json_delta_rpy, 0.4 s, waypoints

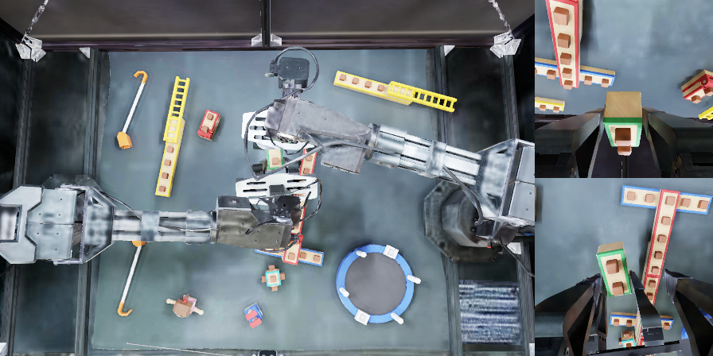R 150 -36 198, 13 0 -99, -8 -100 -1, 55. L 113 -17 131, 56 2 -83, -5 100 -1, 31. Camera 0 -7 853, 11 1 -99, 0 -100 -1

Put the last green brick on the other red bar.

{"right": {"position": {"x": -0.9, "y": -0.4, "z": 0.2}, "rotation": {"roll": 0.0, "pitch": -0.2, "yaw": 0.0}, "grip": 0.91}, "left": {"position": {"x": 5.1, "y": -15.8, "z": 15.4}, "rotation": {"roll": 1.2, "pitch": -2.9, "yaw": -5.6}, "grip": 0.00}}
